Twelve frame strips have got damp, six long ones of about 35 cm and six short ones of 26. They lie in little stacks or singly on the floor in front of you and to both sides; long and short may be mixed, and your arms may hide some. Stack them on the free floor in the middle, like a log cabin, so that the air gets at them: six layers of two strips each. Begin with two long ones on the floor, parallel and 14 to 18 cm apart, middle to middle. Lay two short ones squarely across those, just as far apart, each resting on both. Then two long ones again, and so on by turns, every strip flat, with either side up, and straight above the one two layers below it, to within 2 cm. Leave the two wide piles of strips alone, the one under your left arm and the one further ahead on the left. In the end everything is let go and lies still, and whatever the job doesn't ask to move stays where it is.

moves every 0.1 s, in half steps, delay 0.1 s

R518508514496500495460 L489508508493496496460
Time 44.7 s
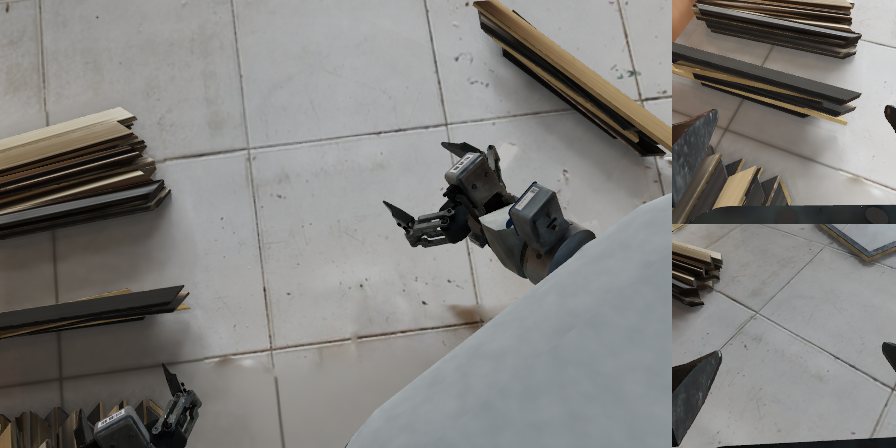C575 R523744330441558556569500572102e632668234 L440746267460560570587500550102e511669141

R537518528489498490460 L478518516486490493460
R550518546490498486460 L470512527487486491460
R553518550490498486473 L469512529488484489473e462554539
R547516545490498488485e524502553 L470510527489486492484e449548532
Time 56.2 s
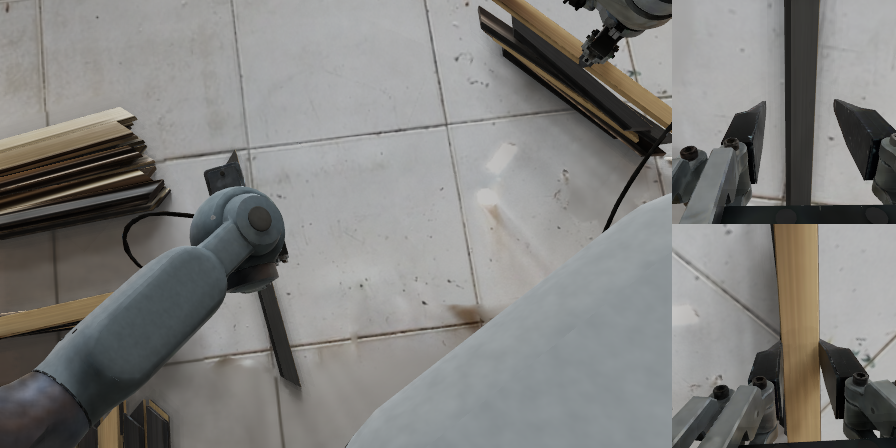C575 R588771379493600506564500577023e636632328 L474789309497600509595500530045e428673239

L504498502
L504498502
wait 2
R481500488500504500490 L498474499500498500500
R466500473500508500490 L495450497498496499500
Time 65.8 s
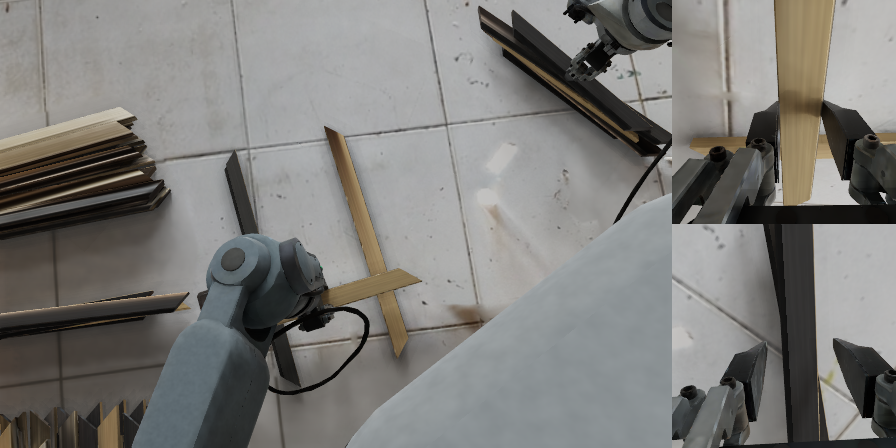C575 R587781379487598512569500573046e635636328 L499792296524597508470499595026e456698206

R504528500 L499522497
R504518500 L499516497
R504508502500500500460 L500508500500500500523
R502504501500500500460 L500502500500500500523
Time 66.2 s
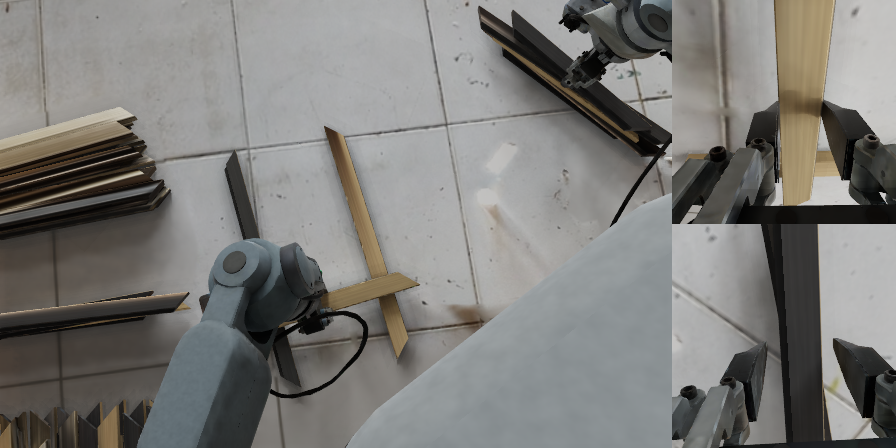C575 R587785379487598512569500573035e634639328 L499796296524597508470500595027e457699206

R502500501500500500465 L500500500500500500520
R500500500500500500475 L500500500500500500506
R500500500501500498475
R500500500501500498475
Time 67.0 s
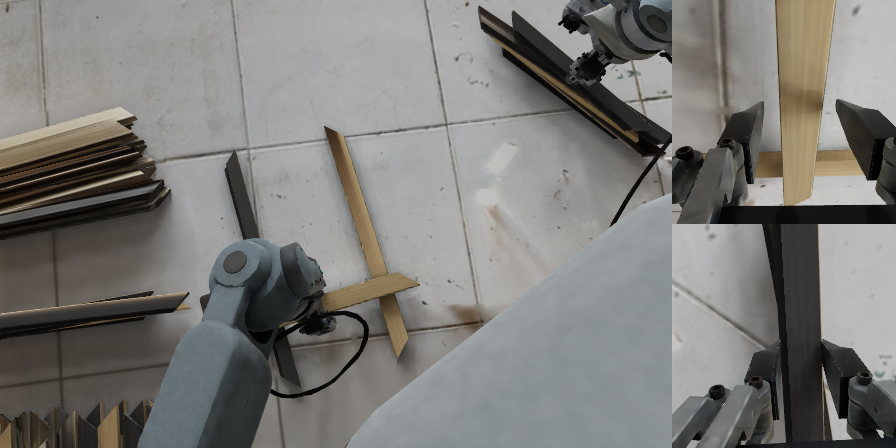C575 R588784379488599512569500573026e634638328 L500794296524597508470500595047e456699206

R498452504 L496460503
R495450504 L495458504
R492454503 L497462505
R493474501 L495478504
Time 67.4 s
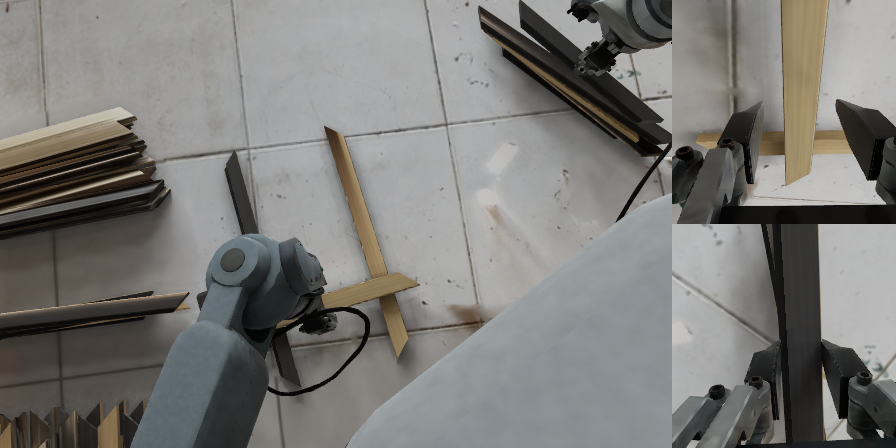C575 R588775379488599512569500572026e636632327 L500787295524597507470500595047e455698206

R495488502 L495490504
R497496501 L495496502e506502497
L496498500e506502497
L502498501
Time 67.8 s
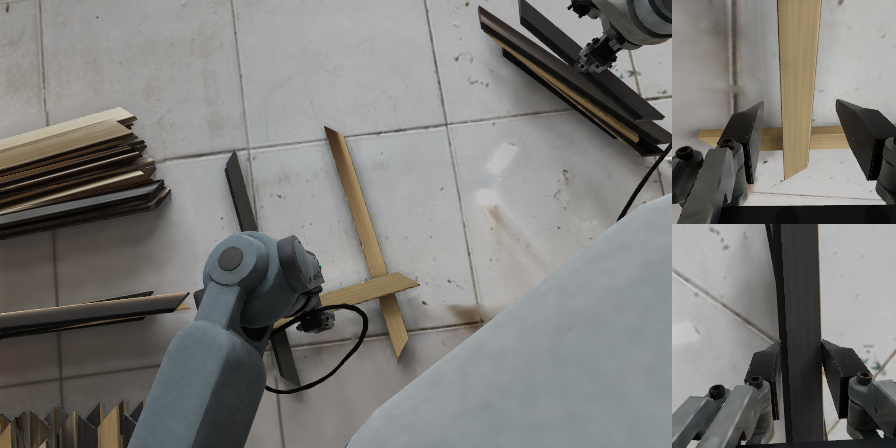C575 R587774379488599512569500573026e637631327 L499786296524597508470500595047e454698205

hold
hold
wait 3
R478500491500494500490 L488478501
R454500480500486500490 L480456499499500502500
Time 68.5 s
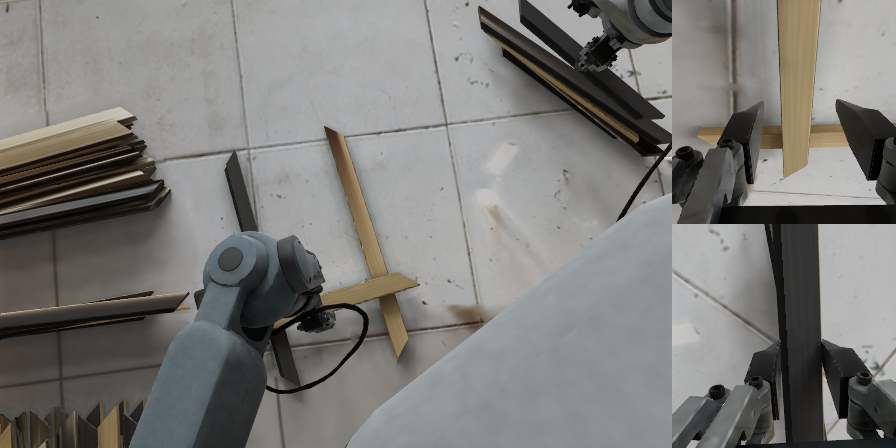C575 R587774379488599512568499573026e636631328 L499785295524597507470500595047e453697205

R410502460499474502490 L435446500499502506500
R385502447499468502490 L399448499499506511500
R368500438498464504490 L366464498499506515500
R364500436498460504490 L362476496499508515500
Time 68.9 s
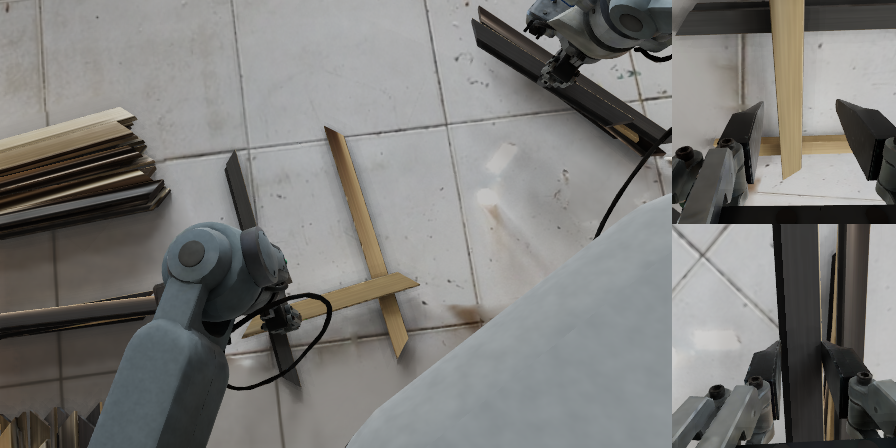C575 R568774370486599510551499586026e633637330 L482776294518598505473500596047e444693204

R364500436499460502490 L360490492497506514500
R364500436499462502490 L358496491497506514500
R364500436499462502490 L356500490496506516500
R369498441500460500490 L354500489496506516500e445456501
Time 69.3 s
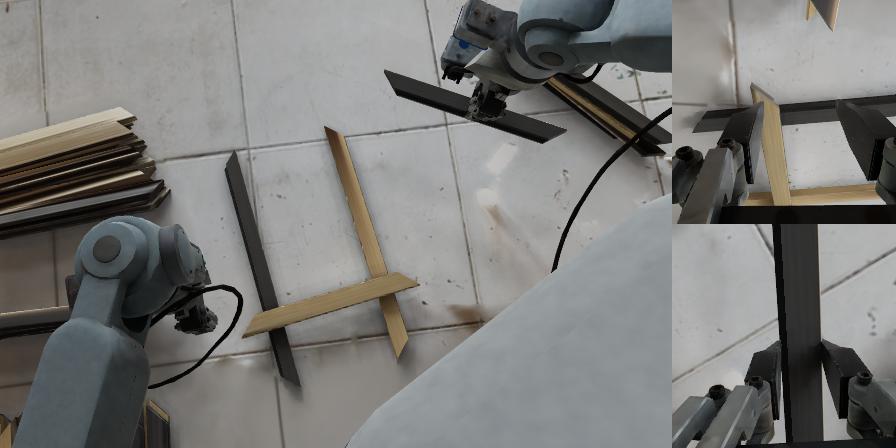C575 R541774358483598505526500596026e622643336 L454774292509600503479499598047e434685203

R370498441500460500490 L356500490496506516500e447454502
R374498443500460500490 L354502487496506516500
R377504442500460500490 L364506488497506514500
R377508445501460498490 L367508487497504514500
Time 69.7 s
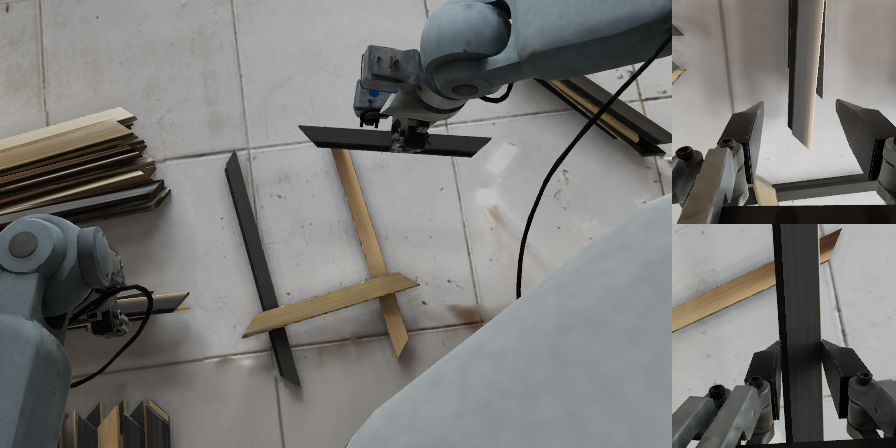C575 R515774346482598500499500600026e599644348 L427775290499600501484499599047e426678203

R384520451501462498490e361506533 L387512491496502512500
R388530455500464500490 L405516491497502510500
R417546468501474498490 L437520492499502506500
R440556478501482498490 L459524492
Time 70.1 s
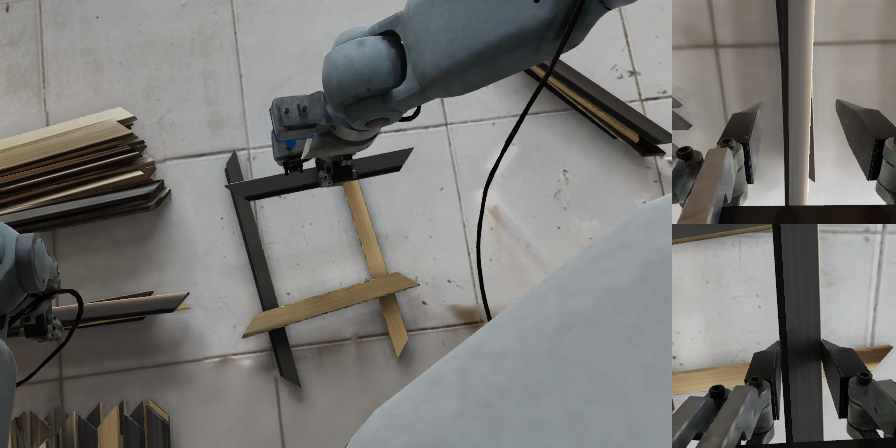C575 R492779335483598495474500597026e575646353 L409777289492600500487499599047e423675204

R473556491501490498490e427510493 L480516494e491490509
R492550498e444500495 L492506498e489488508
R503528511 L494500499
R501510507 L495500497
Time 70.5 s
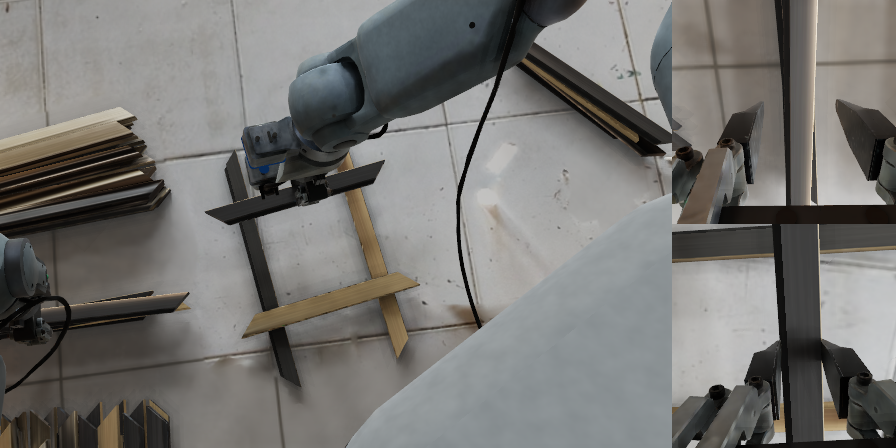C575 R489788334484598495470500595026e564649352 L407779289492600500487499599047e422674205

L497500496
L496500498
hold
hold
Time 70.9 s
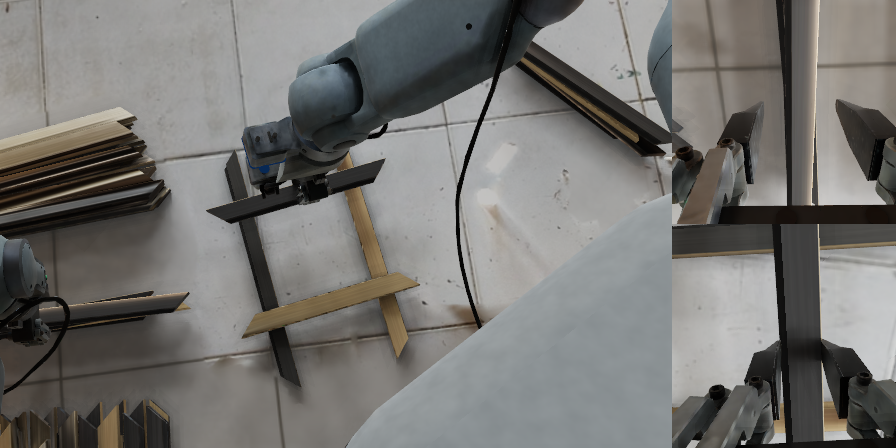C575 R488788334484599495470500595026e563650352 L406779289492600499487499599047e422674205

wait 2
R500514500 L500518500499498502500
R500526500 L501534498
R505534498 L504544497498496499500
R505534498e471504494 L504544493
R504526500e470496498 L501532494
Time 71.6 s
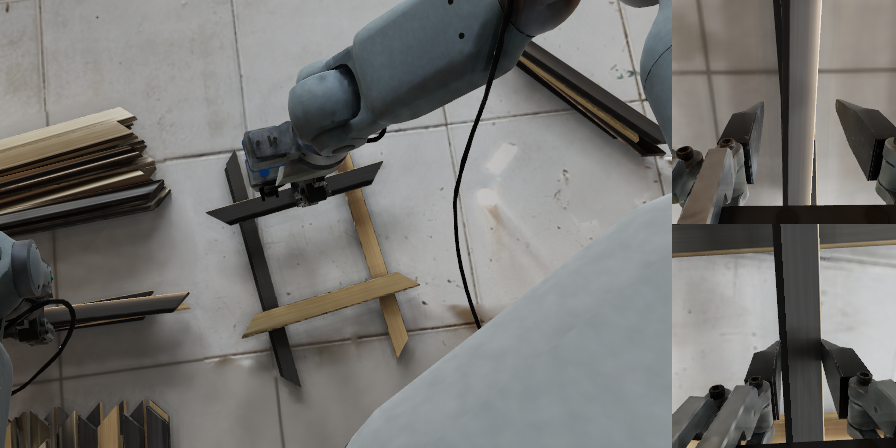C575 R488793334483598494471501596026e561651351 L406786289491600499484499599047e423676207

R503516504 L503522495
R503508506502500501523 L502512496500500500460
R500504500500500500523 L504506497500500500460
R504502497500500500521 L504504497500500500463
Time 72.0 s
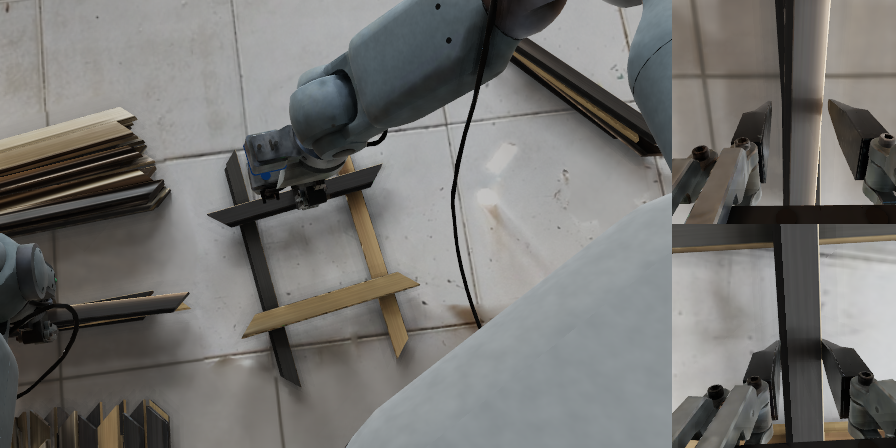C575 R488795334483598495470500595042e558651350 L406788289491600499484500599023e424677208

R505502498500500500507 L504502497500500500477
R505502496 L504502497500500500477
R505502496e493496501 L504502497500500500477
R502500496 L504502497
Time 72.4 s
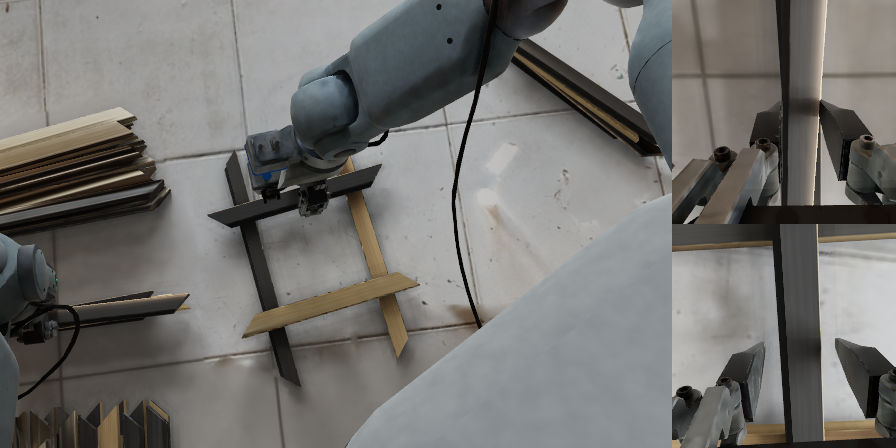C575 R489795334483598495471500596048e558651350 L406788289491600499484499599023e424677207

L503502499
R497490501 L503492499
R500484500 L501482498
R499470502 L499464502
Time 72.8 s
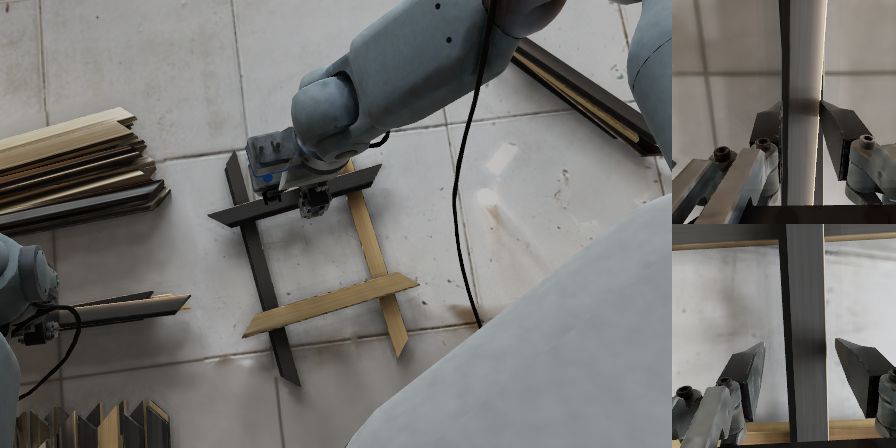C575 R488794334483598495470500595048e557649351 L407787288491600499484500599023e424676207

R500462500e494460515 L497452505
R498460499e488456514 L497448510
R502464501 L496450512
R503480499 L495470509
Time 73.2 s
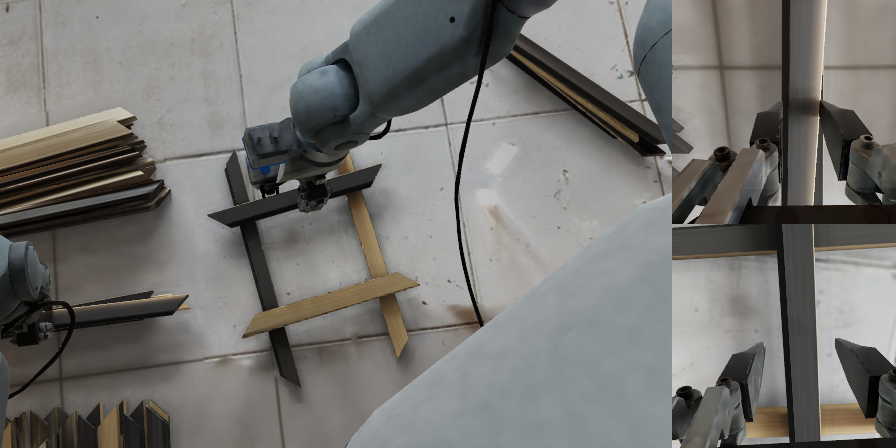C575 R488787334482598495470499595048e557644353 L407779287492600498484500599023e422675204

R504494502 L495484509
R504500500 L497494505
R504500500 L497494505
L495494504
R504500502 L495496504
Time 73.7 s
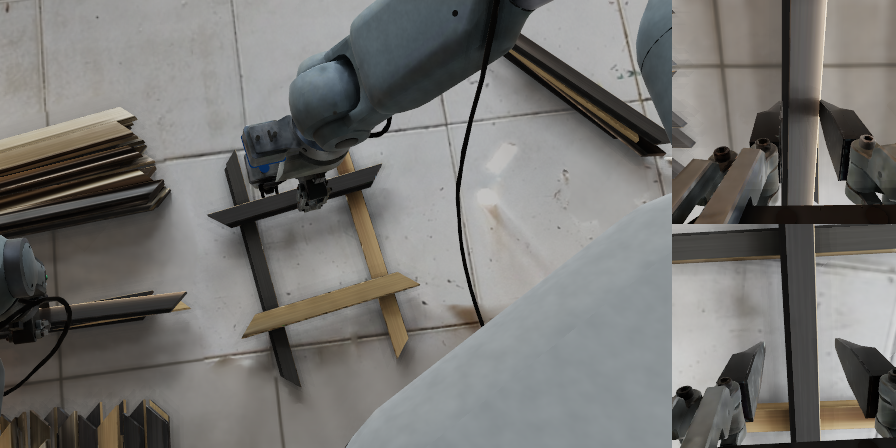C575 R488786334483598495470500595048e557642353 L407778288491600499484500599023e421674204

L495496504
L498498504
hold
hold
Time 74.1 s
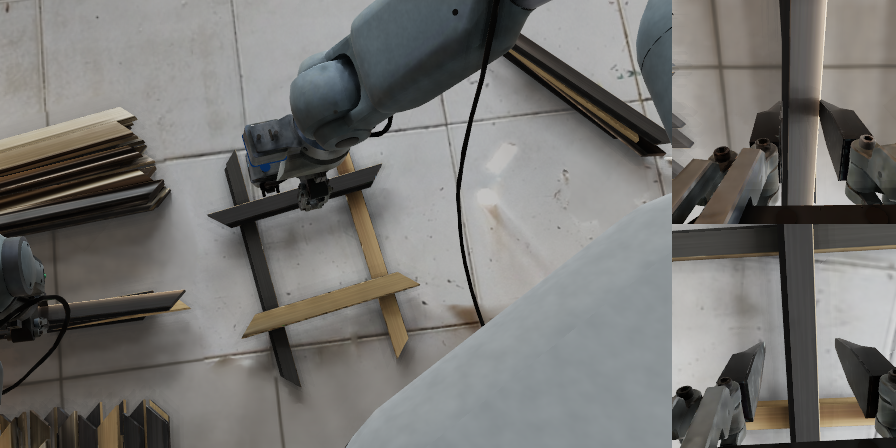C575 R489786334483598495470500595048e559641354 L406778288491600499484499599023e421674204

hold
R509478505501502498500 L513498505500508500490
R518456509499504497500 L527498509500516500490
R558446528499516497500 L554498517500530500490
R591448541500526496500e578440518 L572498522500540500490
R621468549501530494500e588446512 L590498527498550499490
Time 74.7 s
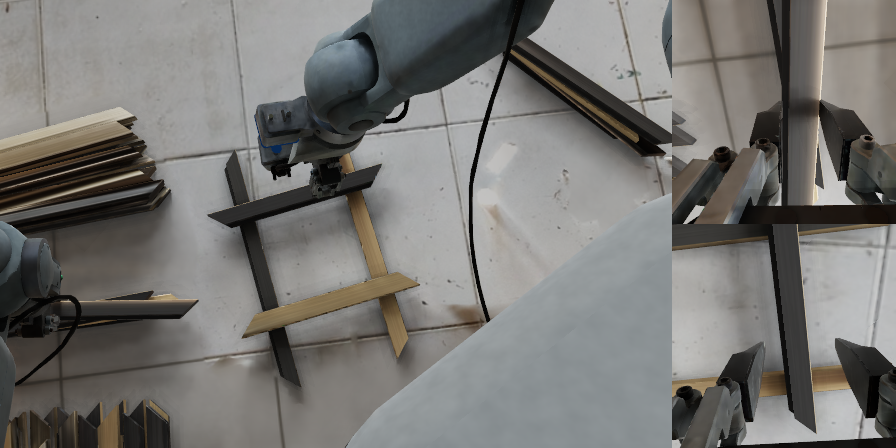C575 R500777340485599497481500598048e568634356 L414777291491600501502499600023e421674205

R620480551500530496500 L593500528498554499490
R630492554499532493500 L597500530501554498490
R627496555501534494500 L598500528501554498490
R624498556501534494500 L596500528500554500490
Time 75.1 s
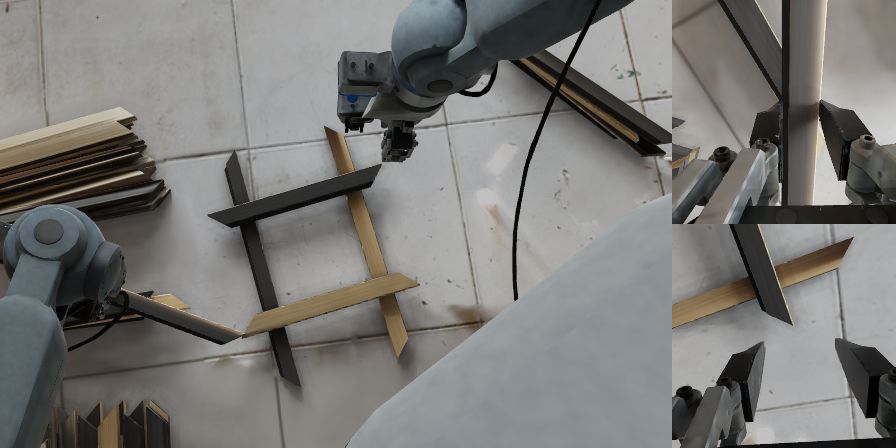C575 R524774351489599501504500600048e587627356 L432777297492600503539500592023e423675210

R629500556499534493500e579476483 L598500528500554500490
R627500559498534495500 L598500528501554498490
R628500562498534495500 L596500528501554498490
R631502564499534493500 L593504526500554500490
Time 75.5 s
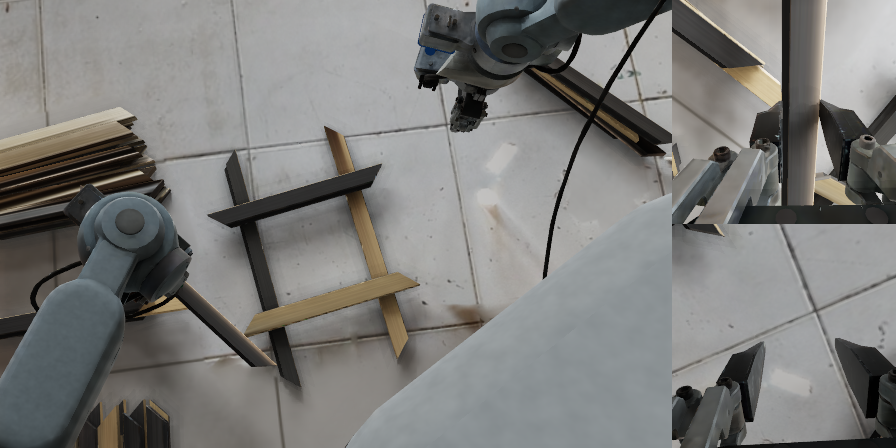C575 R550774362493600501527501596048e603623352 L451777303494600507571500571023e425677217

R629502565499534493500 L594506527500554500490
R625504563498534495500 L585510524500548500490
R623506562498532495500 L571514519500542500490e505488559
R606512553498528495500 L554524513497532501490e502482557
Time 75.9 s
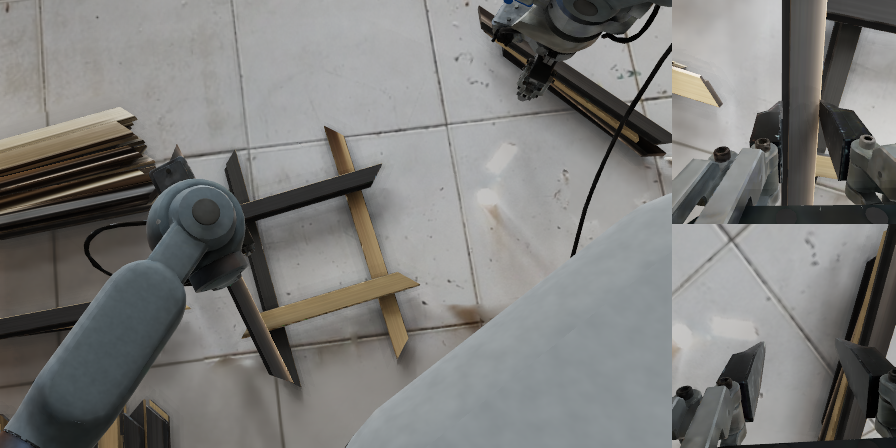C575 R574775373497600500549501587048e613621348 L468779308497600509590499543023e428677226

R591516543500524496500 L542526511499528502490
R559520529500514496500 L524530506499518502490
R543524520499510497500 L512530499497508501490
R516516508 L504518497e496486521
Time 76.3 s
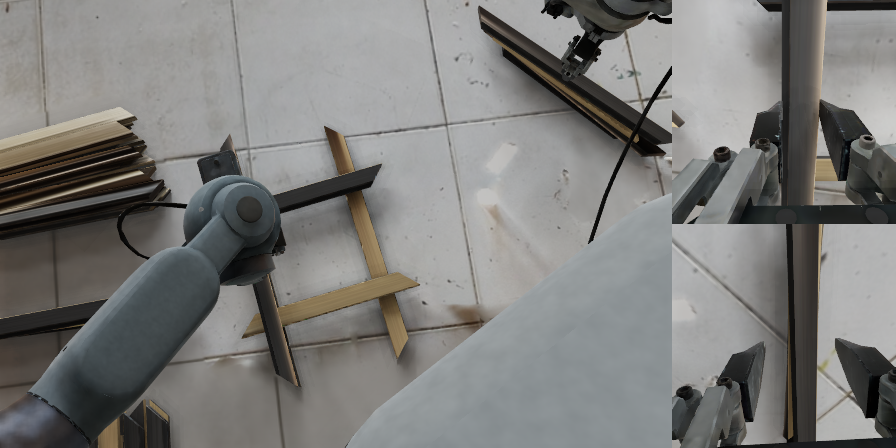C575 R586778379499600500559500581048e615622346 L474783311497600509595500531023e428676234

R511506506 L503508495e492484516
L496502498
hold
hold
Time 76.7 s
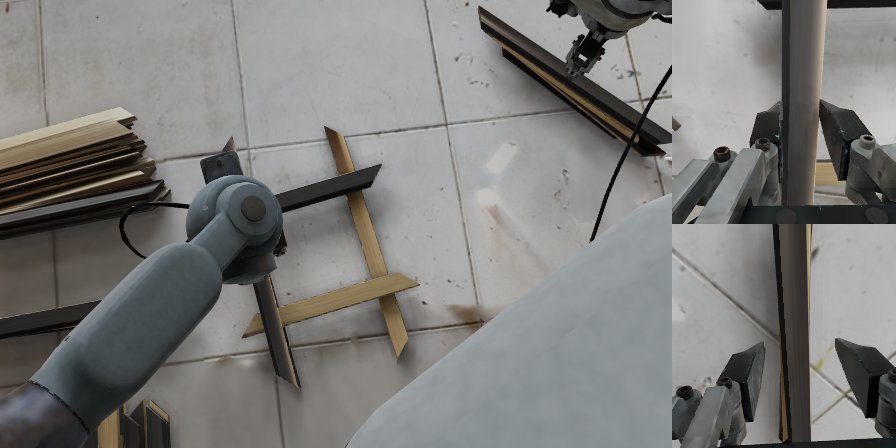C575 R588779380500600500560500580048e614624347 L474784310497600509595500530023e428674236

hold
hold
R498518499 L503514499
R496534498 L502528501
R500540496 L498534499
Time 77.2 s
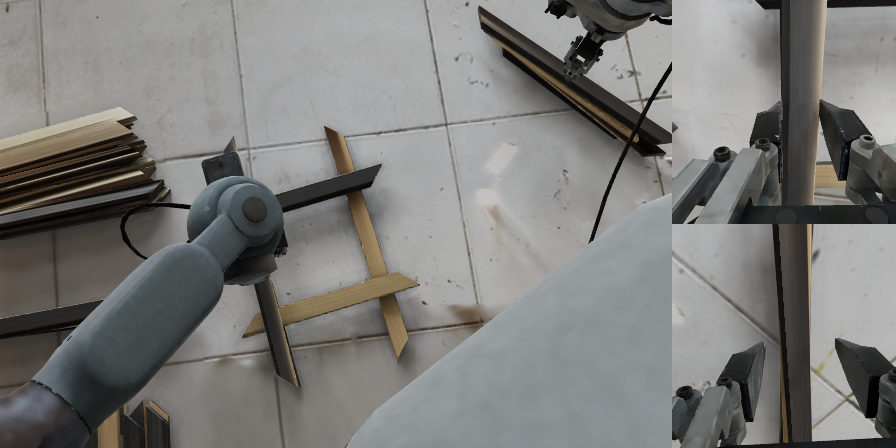C575 R587782380499600500559501580048e612626348 L475787311498600509595500530023e429675237

R504538500 L496534498e501490521
R504530500 L496524498e497484523
R504520502 L492514503
R502508501501500498460 L492504503502500501523
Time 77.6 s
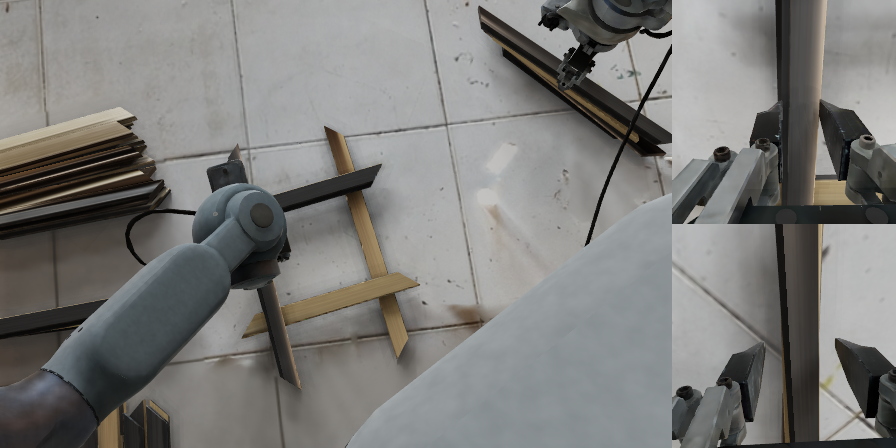C575 R587788379500600500559500580048e608630349 L475792310498600508595500530023e430674239

R502502501501500498460 L496502503502500501523
R500500500500500500462 L496502500500500500520
R499500497500500500478 L497500501500500500506
R501500498500500500478
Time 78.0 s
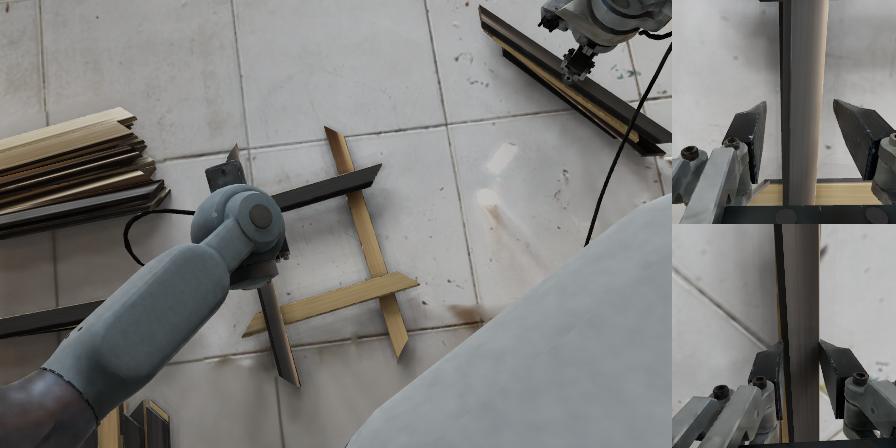C575 R587789380500600500559500580023e608630349 L475792310498600509595499530045e429674239

R500500500500500500478
hold
R500490500 L497490501
R500480500 L498482499
R500464500 L500470500e483476511
R500456500 L503460504e480470512
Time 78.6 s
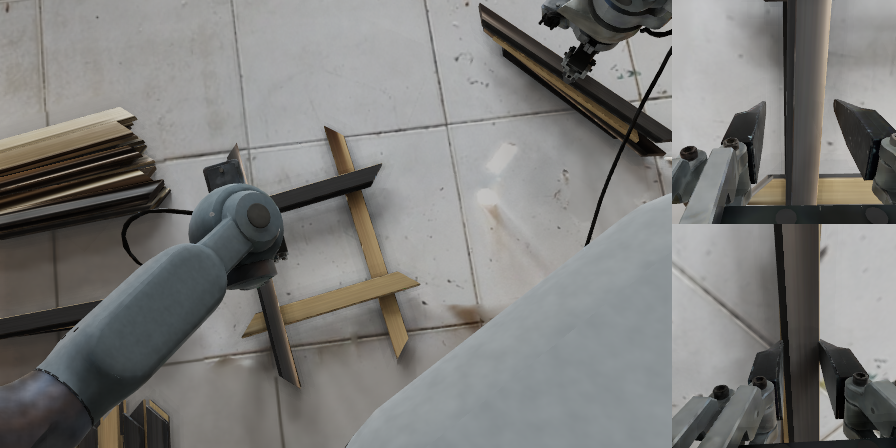C575 R587785379500600500559500580023e610627348 L475789310498600508595499531045e428672239

R500454500 L497460505
R498458499 L500464500
R498476499e508480497 L502478501
R497492501e496490503 L503490504e496490507
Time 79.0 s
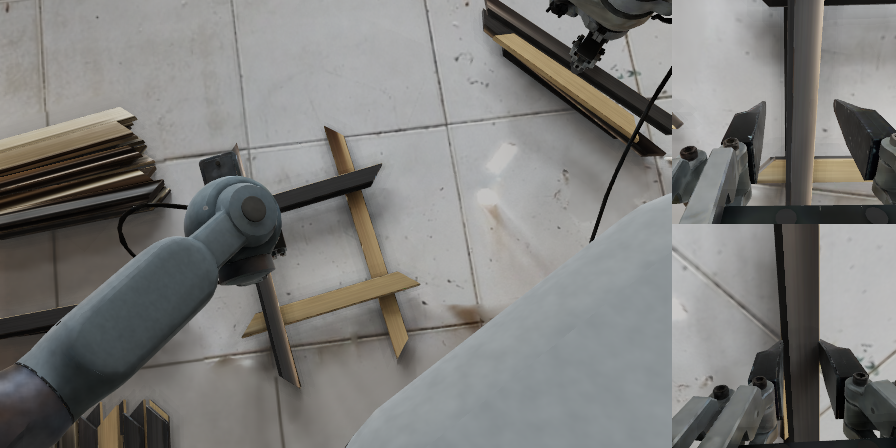C575 R587777379500600500560500580023e615623347 L474783310498600509595500530045e425668240

hold
hold
L504498502
L504498502
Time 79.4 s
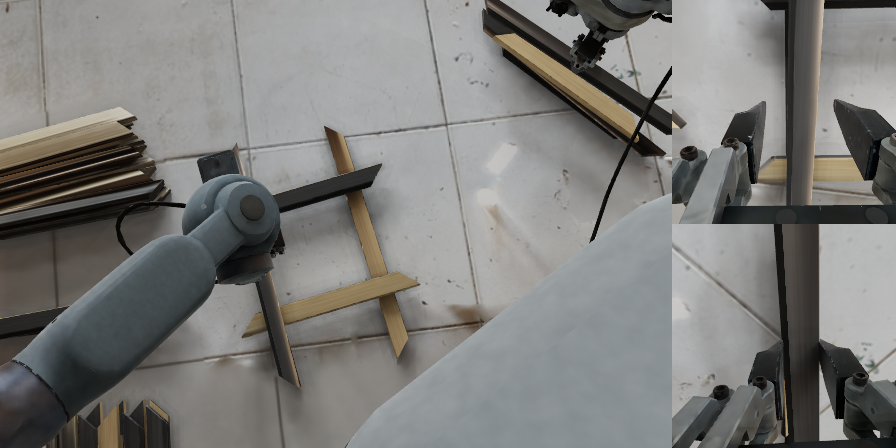C575 R587777379500600500560500580023e614622347 L474783310497600509595500530045e425668241

L504498502
hold
hold
hold
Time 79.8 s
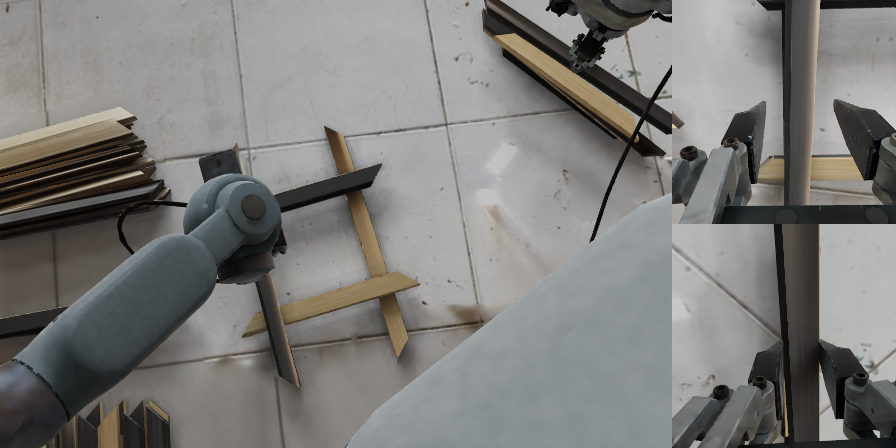C575 R587777379500600500559500580023e614622347 L474782311498600509595500530045e424667240

hold
R482498486500504500490 L483488493498490499500
R465498473500508500490 L465476489494478499500
R427498442499514502490 L426476482492458498500
R407498422499520502490 L404482477489444494500
R390500404496520503490 L382492468488434494500
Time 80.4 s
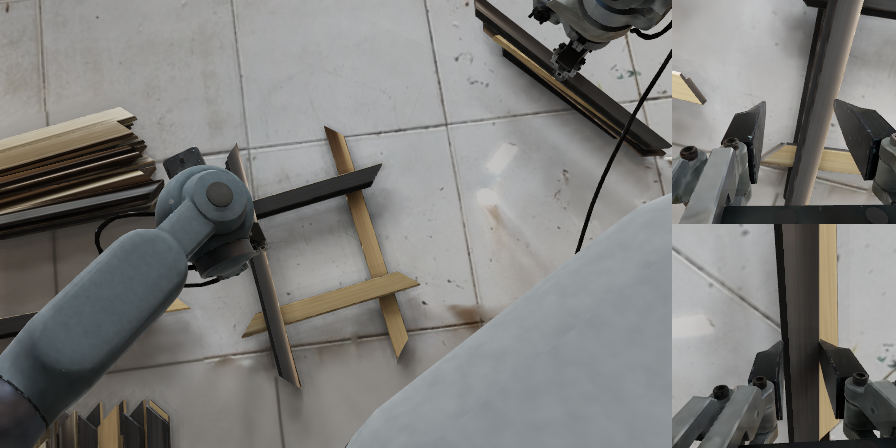C575 R576777372500600502569498573023e613623348 L463778306500600502584499554045e420665235

R388500403497522501490 L381496469489432492500
R385500404497522501490 L381502465489432490500
R386500402496520503490 L379504464489432490500e489508435
R390500404496522503490 L378504461490432488500e497514433
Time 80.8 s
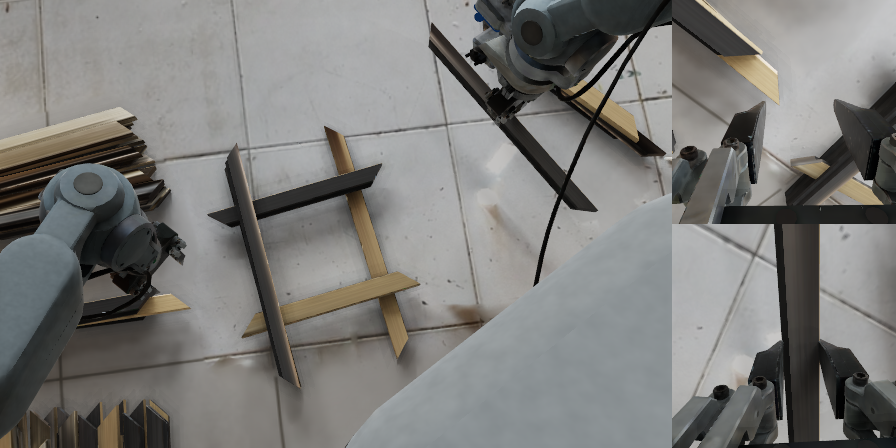C575 R554777355500600501580499560023e605627351 L440777300508600496550499587045e416663224

R392500405497522501490 L383506461494430486500
R391502407499522502490e449558507 L383510461496432487500
R391502407499522502490e447568502 L386512463496434487500
R397508408497522501490 L404516468497444489500e520534461
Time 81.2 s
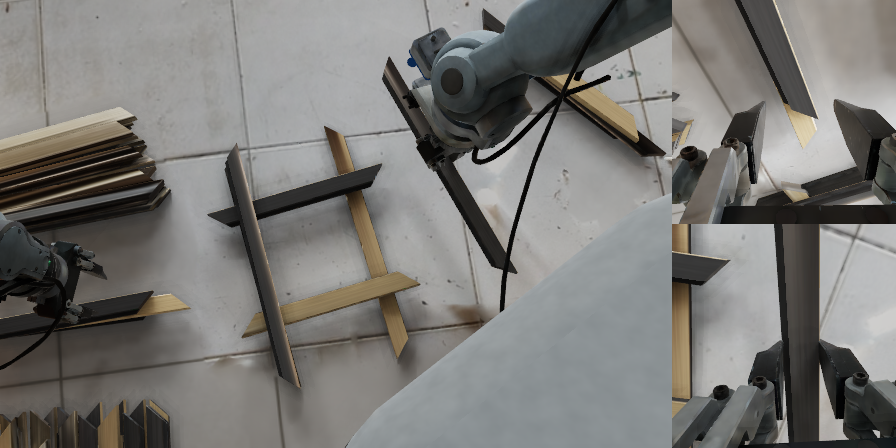C575 R533777338501600501590499544023e593636353 L419778294521598500505499600045e415665214

R398510415497520501490 L415520469497454492500e530544468
R420520433499518502490 L453528478500468491500
R436526449499514502490e459564483 L468530483501478494500
R465532468500510500490e479556480 L487520491499490497500
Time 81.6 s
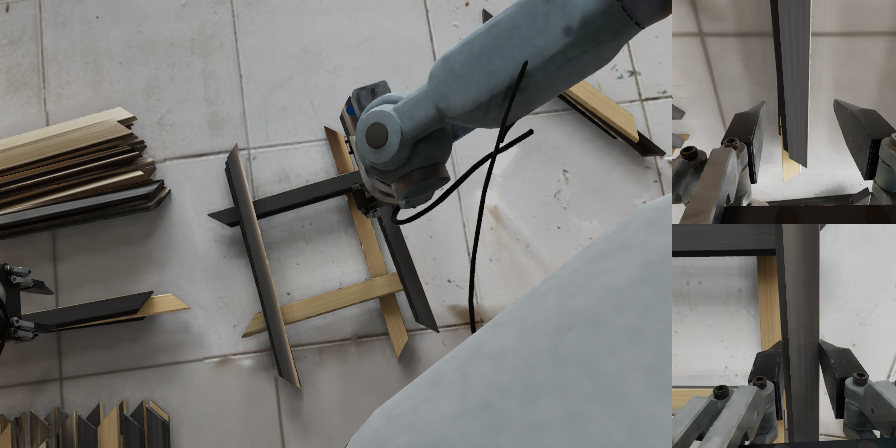C575 R516780324500600501595500533023e582647352 L407782290525597506481499598045e419670210

R476532481500506500490 L496510491e522528496
R494520495 L500502496e522526496
R498506499 L507502499
L500504496
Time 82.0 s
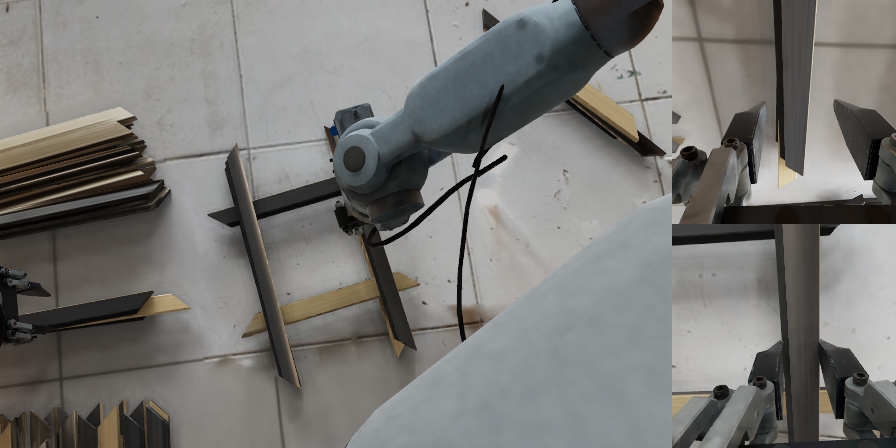C575 R513784321500600501595500530023e579653350 L406782290525597506480500598045e421673210

L500504496
L497502496
hold
hold
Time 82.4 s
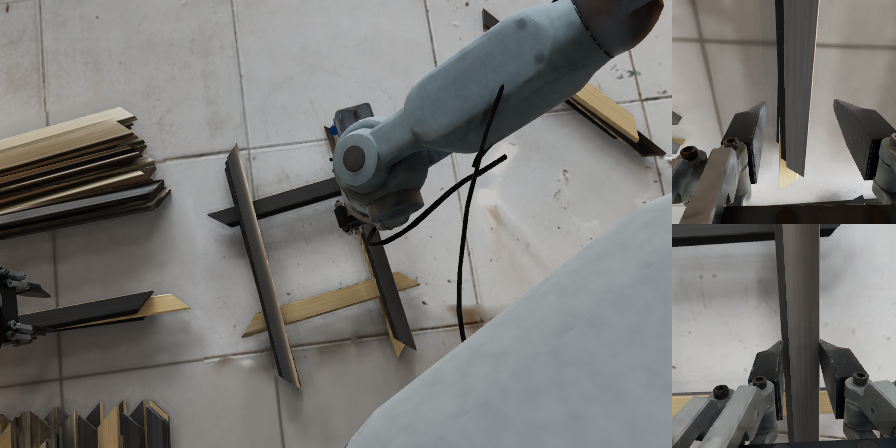C575 R512784321500600501595500530023e579653350 L406783290525597505480500598045e421673210

hold
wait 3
R501514503 L501516498
R501528503 L502534496
R499534502 L503542495
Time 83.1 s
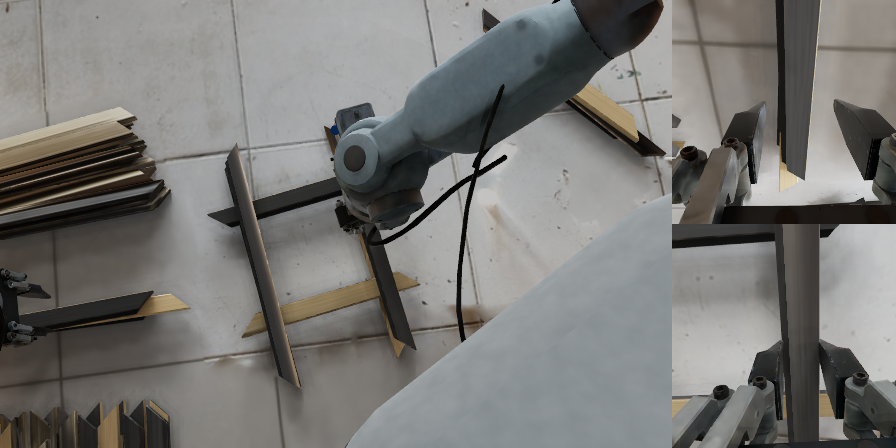C575 R513787322500600501596500529023e578655349 L406786290525597506480499598045e422675211

R498532499 L501542494e527528514
R498524499e501520489 L498530495e526528511
R499516497e505518491 L503520499
R499508497500500500523 L496508498501498498460
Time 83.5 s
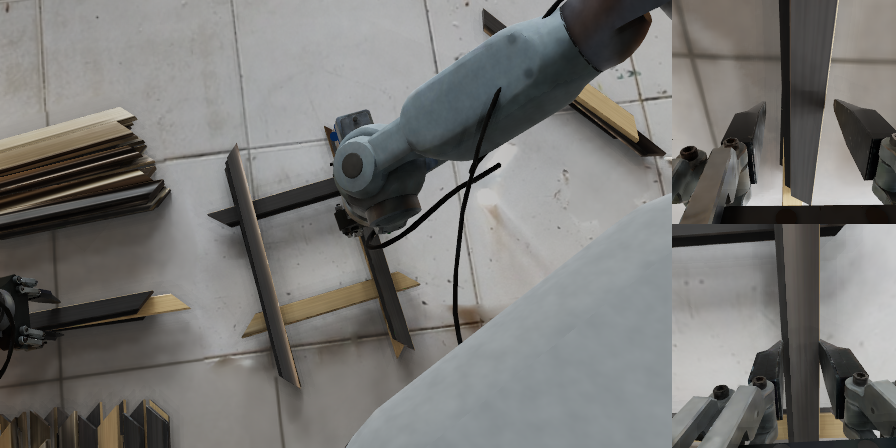C575 R513792321500600501595500530023e577658348 L407792289525597505480500598045e426678214

R499502502500500500523 L497502501500498500460
R497500501500498500521 L498498504502498501466
R498500499499498502507 L498498504502500501474
L499498502500500500474
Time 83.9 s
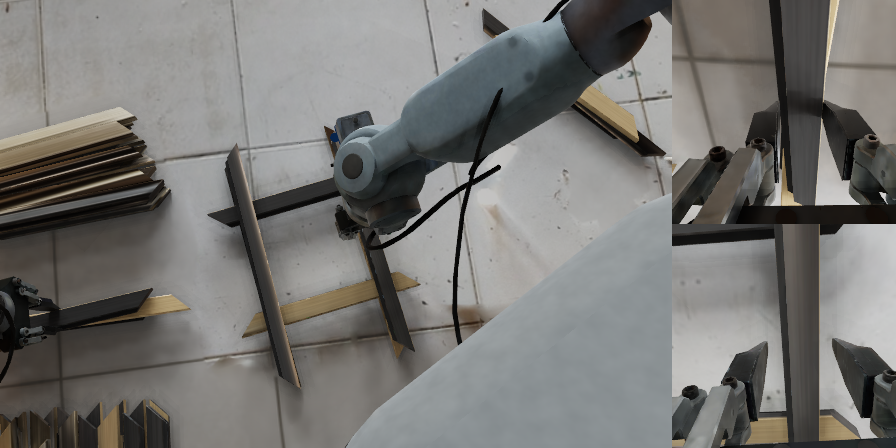C575 R513792322500600501595500530045e578658348 L407793289525597505479500598026e426679214

L497498501500500500474
hold
hold
R499492497 L499488502
R498484499 L499480502
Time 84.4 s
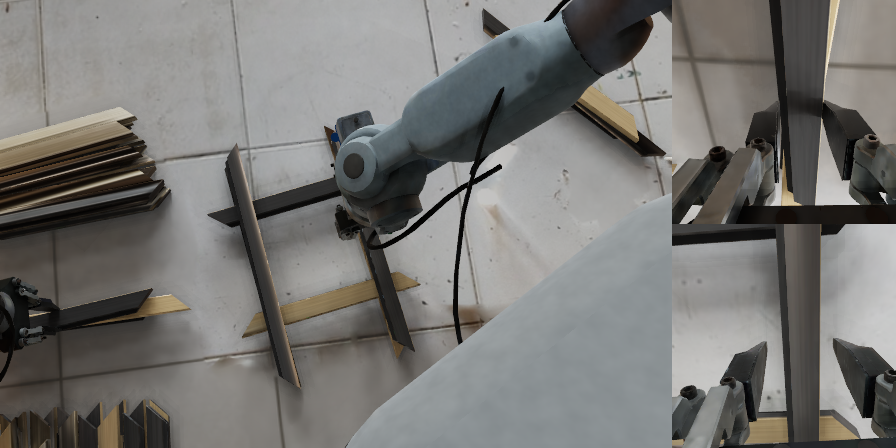C575 R513792321500600500595500530046e578658348 L407792289525597505479500598026e426678213

R499470502 L500466500
R499460502 L502456501
R496460503 L502454501e500502478
R497462501 L504458502e503504481
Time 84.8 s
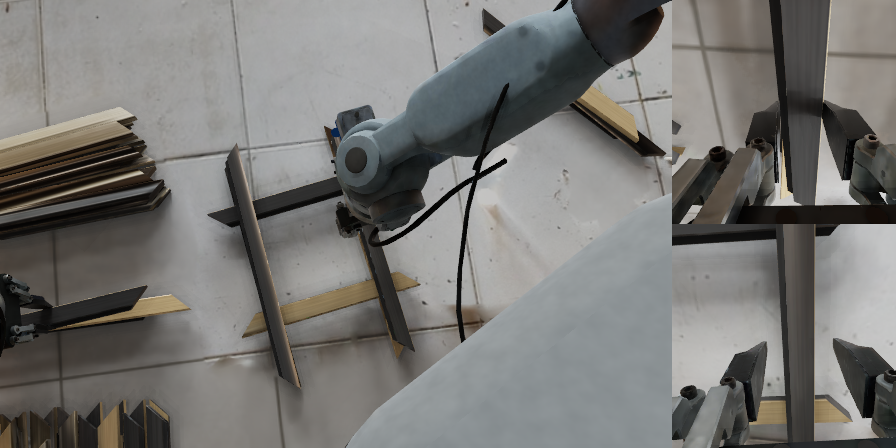C575 R513785321500600500595500531046e580655349 L406784288525597505479500598026e425677210

R497478501 L505478503
R497492501e509506496 L502492501
Re507508495
hold
